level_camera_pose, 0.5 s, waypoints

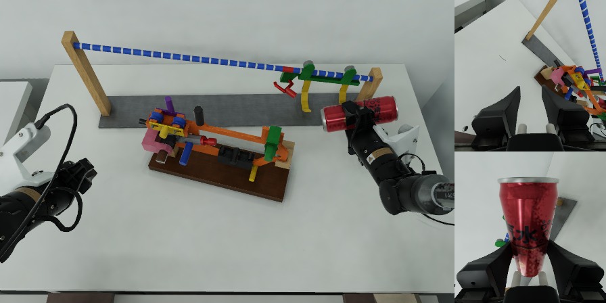R 253 593 425, -15 32 94, 27 92 -27, 57. L -266 531 253, 10 74 67, 77 -48 42, 37. Camera 705, -1 87 50, 100 1 0
R563648356485532594527592473057 L434633313510574567577452542037

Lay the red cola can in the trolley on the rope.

R554655361476537590499593462045 L434633313510574567577452542038
